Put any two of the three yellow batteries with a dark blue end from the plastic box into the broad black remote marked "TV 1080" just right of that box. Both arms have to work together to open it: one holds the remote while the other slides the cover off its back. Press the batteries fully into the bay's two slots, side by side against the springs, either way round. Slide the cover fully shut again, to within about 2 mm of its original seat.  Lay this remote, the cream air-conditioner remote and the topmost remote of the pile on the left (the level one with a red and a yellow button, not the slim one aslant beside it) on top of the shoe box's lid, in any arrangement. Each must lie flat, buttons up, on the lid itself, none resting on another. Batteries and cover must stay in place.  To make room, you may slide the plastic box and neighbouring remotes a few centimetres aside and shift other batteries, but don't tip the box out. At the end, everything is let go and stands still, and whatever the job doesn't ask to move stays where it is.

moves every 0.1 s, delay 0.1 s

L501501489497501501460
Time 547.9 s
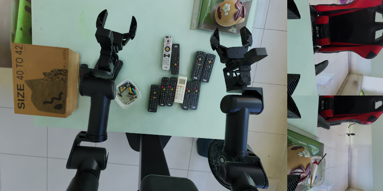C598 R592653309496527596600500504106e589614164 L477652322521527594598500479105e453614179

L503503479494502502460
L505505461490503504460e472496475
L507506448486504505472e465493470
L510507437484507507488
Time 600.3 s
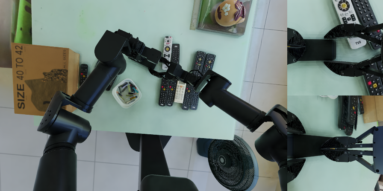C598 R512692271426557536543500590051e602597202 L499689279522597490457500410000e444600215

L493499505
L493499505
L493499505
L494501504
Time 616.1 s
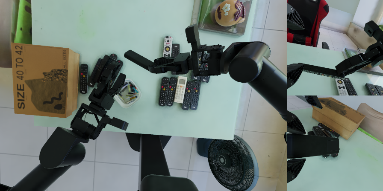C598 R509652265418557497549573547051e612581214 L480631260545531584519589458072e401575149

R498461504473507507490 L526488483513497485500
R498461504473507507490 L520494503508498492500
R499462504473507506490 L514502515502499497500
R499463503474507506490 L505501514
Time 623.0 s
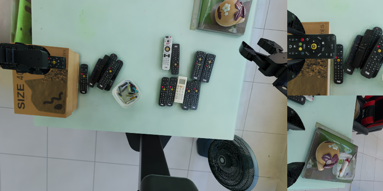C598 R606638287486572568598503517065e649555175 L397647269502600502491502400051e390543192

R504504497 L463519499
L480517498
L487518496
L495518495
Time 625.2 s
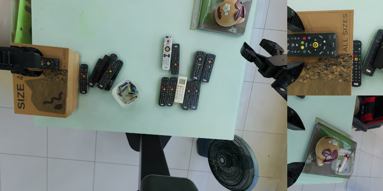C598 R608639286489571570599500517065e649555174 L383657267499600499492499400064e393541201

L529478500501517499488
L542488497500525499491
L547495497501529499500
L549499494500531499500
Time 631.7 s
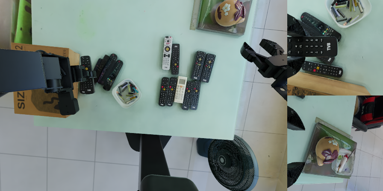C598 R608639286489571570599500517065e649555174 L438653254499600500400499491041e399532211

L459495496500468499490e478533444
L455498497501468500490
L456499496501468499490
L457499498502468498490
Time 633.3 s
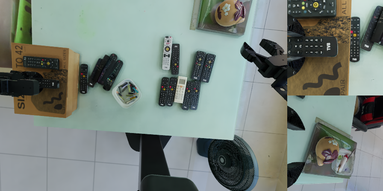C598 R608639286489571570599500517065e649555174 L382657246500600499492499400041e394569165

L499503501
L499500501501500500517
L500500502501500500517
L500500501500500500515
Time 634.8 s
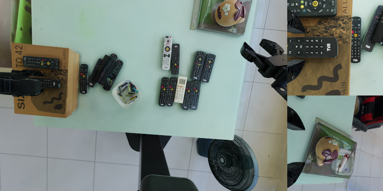C598 R608639286489571570599500517065e649555174 L382658246500600500492500400055e394569166

L519479503501504500500
L536485503500509500500
L556493503500514500500
L566498503500516500500
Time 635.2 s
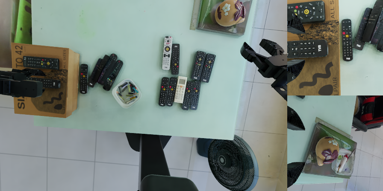C598 R608639286489571570599500517065e649555174 L391651247500600500485500401055e394569164

L574501502499517499500
L573499504500518500500
L573500503500518500500
L573501502500518499500
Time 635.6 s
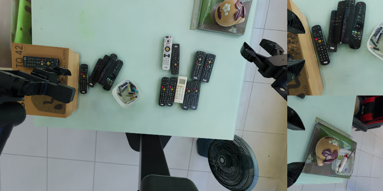C598 R608639286489571570599500517065e649555174 L419651248500600499463499407055e394569169

L572504500500519500500
L572505499500519500500
L573509495500520499500
L574511495501520499500
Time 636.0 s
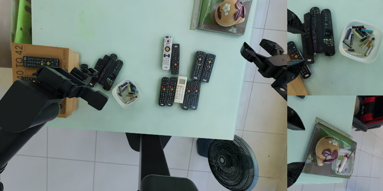C598 R608639286489571570599500517065e649555174 L447653248499600499441499420055e397574181

L573513492500520499500
L573514492500520498500e534534527
L570515492500520499500e535528529
L568515491500520500500
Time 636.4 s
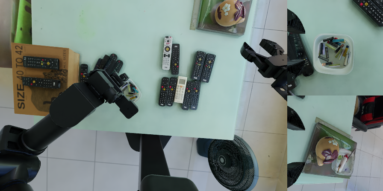C598 R608639286489571570599500517065e649555174 L472658246500600500423500436055e408589188

L570516490500520500500
L568516491500520500500
L568515491500520500500e547514532
L567515492500520501500e548508534
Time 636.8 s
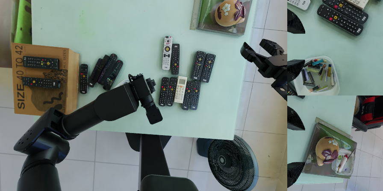C598 R608639286489571570599500517065e649555174 L503665241501600499407500463055e429601200

L567516493501520501500
L567516492501520500500
L566516491500520500500
L565516492500519501500e561490528
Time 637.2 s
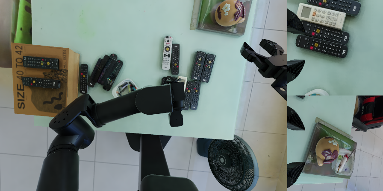C598 R608639286489571570599500517065e649555174 L531671238501600499400501491055e450603211

L554519495501516501500e554486525
L543521498502514502500
L520524499501508502500
L506523501
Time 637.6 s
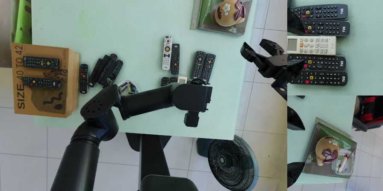C598 R608639286489571570599500517065e649555174 L551678235501600500401501511055e469600218

L495515503
L498505501
hold
hold
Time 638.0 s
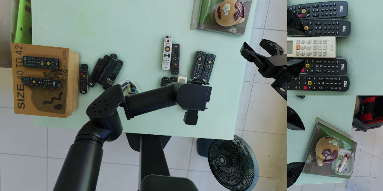C598 R608639286489571570599500517065e649555174 L553684236500600500401500513055e473600218

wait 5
L500503500
L500506500
L499506499
L499506499
L499507499
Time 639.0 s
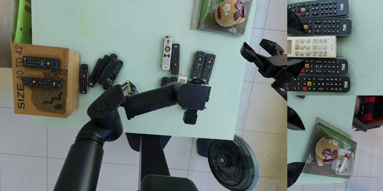C598 R608639286489571570599500517065e649555174 L553686236500600500401500513055e473599218

L499506498
L499506498e502496504
L500507498e502496505
L499506501
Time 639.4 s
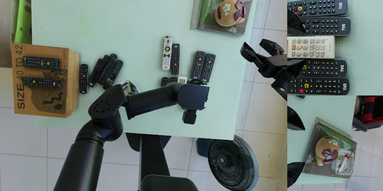C598 R608639286489571570599500517065e649555174 L553688235500600500401500514055e474599218

L499505500
L500504499
L500504500
L500504500
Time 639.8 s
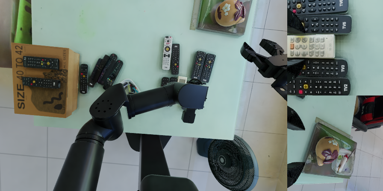C598 R608639286489571570599500517065e649555174 L552690236500600500401500514055e475599219

L500504499
L499504499
L500504499
L500504499
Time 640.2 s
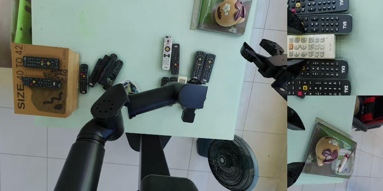C598 R608639286489571570599500517065e649555174 L553691236500600500401500513055e475599219

L500504498e502497504
L499504498e502497504
L498505500
L500500500
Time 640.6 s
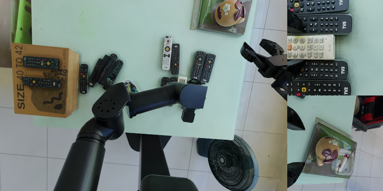C598 R608639286489571570599500517065e649555174 L553692236500600500401500514056e476598220

L500500500
hold
hold
hold
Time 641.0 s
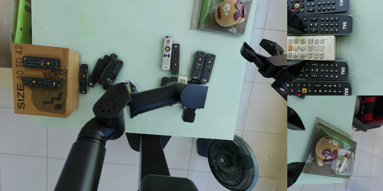C598 R608639286489571570599500517065e649555174 L554692236500600500401500514056e476598220

L499500499
L499500499500500500460
L499500499500500499460
L499500500500500500460
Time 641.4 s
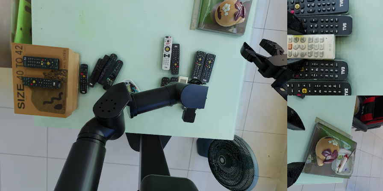C598 R608639286489571570599500517065e649555174 L554692236500600500401500514049e476598220

L499500500500500500460
L499501500500500500460
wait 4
L500490500
L500479500
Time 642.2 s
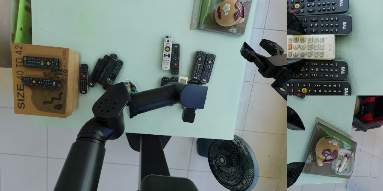C598 R608639286489571570599500517065e649555174 L553692236500600500401500514049e475598220

L497470501500498499490
L492467503500496498490
L469471505500490499490
L452475504500485499490
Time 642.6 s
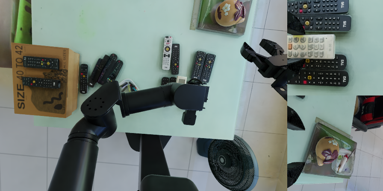C598 R608639286489571570599500517065e649555174 L548682236499600500400499509049e466598221

L439477503500483499490
L438475503500482498490
L437474505500481498490e433487486
L436473505500481499490e436481485
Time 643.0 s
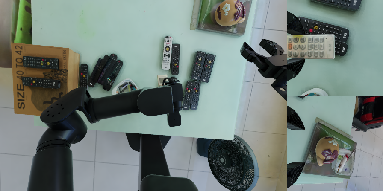C598 R608639286489571570599500517065e649555174 L523673238499600500401499483049e441597216

L436473505501481499490
L436474504501481499490
L435474504500481499490
L435474506501481499490
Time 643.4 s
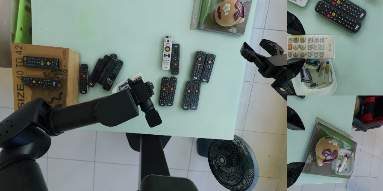C598 R608639286489571570599500517065e649555174 L495664239499600500410499457049e417587207

L434474507501481499490
L434474506501481499490
L433476505501481500490
L432479502501482501490
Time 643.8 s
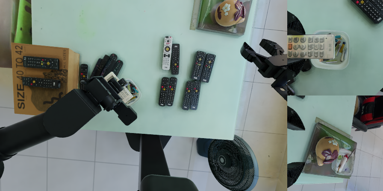C598 R608639286489571570599500517065e649555174 L471655241501600500423500436049e399572198

L430486496501483501490
L430491492501483501490
L429495487500483501490
L429498484500484501490
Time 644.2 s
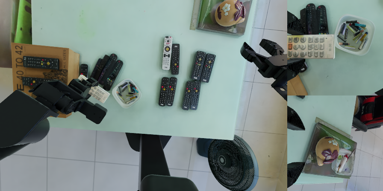C598 R608639286489571570599500517065e649555174 L440650239501600501445501416049e389541186

L427500483499483501490
L428500483499483501490
L427500485500483501490
L428500485500483501490e506475494
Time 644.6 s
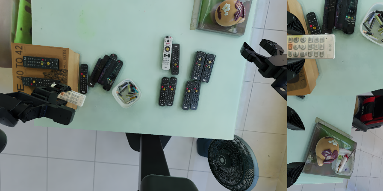C598 R608639286489571570599500517065e649555174 L412650232500600500466501406049e390522179

L432500486500484501490e505483498
L436500485499486501490
L454504488500490500490
L468507493500493501490
